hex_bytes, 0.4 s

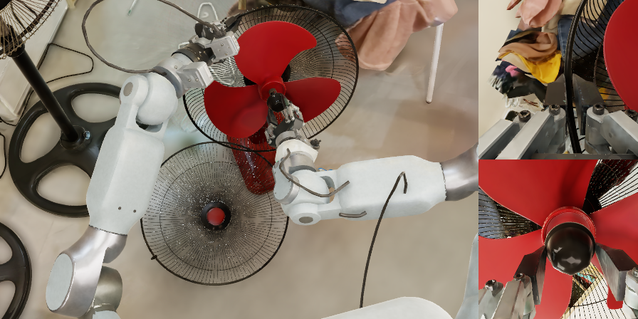R 89 974 586, -13 36 92, -60 71 -36, 46. L -3 812 704, 55 19 82, 41 79 -46, 8. Camera 1433, 0 91 41, 100 0 0

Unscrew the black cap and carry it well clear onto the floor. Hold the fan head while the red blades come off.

8088047557D184B81BFFF800800800800800800FFF
